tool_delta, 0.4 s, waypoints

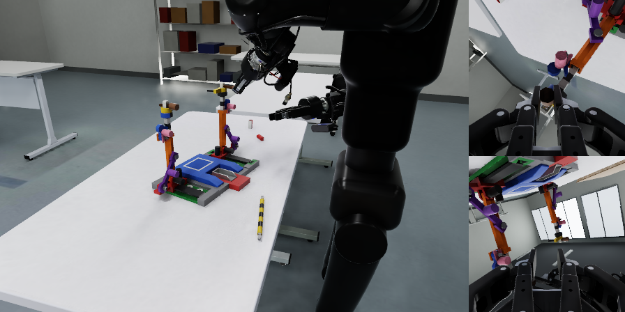R 130 313 1029, -87 7 -48, 44 -29 -85, 30. L 12 222 1032, -35 61 72, -49 54 -69, 17. Camera 470, 0 40 92, 100 0 0

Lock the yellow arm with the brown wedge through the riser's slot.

R500500500500500499502 L501506493499501499483
